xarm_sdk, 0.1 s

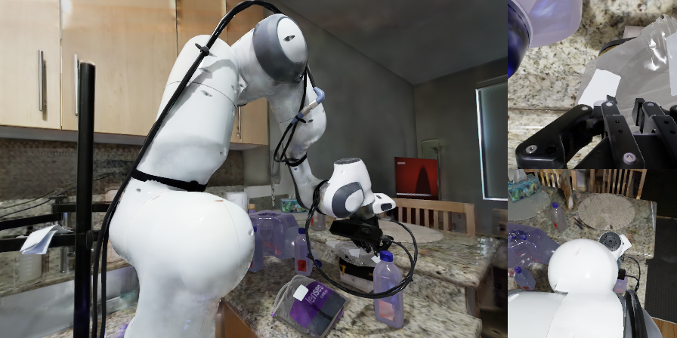R 633 4 127, 44 0 -90, -1 100 0, 19. Camera -80 -289 404, 61 79 3, 79 -61 -3
arm.set_servo_cartesian([633.4, 4.2, 126.9, 179.9, 26.3, -179.7])
arm.set_gripper_position(184)

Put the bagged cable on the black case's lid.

arm.set_servo_cartesian([634.6, 4.5, 126.3, 179.9, 26.1, -179.8])
arm.set_gripper_position(0)
